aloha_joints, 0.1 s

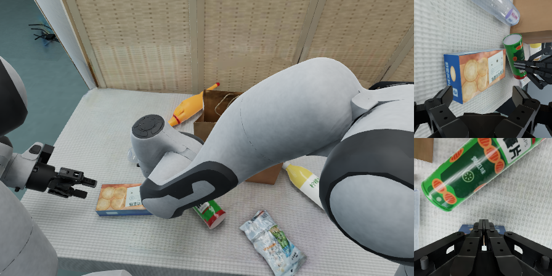R joints 21 22 29 -127 -24 147 105, 352 182 82, 5 1 -100, -99 -14 -5, 1. L joints 21 18 27 -136 -45 102 30, 326 407 99, 10 -80 -59, 5 -59 81, 85. Camera 7 40 789, 63 3 -78, 9 -100 3
[0.373, 0.308, 0.470, -2.380, -0.781, 1.773, 0.520, 1.00, 0.368, 0.389, 0.511, -2.214, -0.417, 2.558, 1.838, 0.01]

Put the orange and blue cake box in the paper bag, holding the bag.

[0.384, 0.336, 0.469, -2.359, -0.800, 1.749, 0.506, 1.00, 0.386, 0.412, 0.493, -2.200, -0.443, 2.572, 1.867, 0.00]
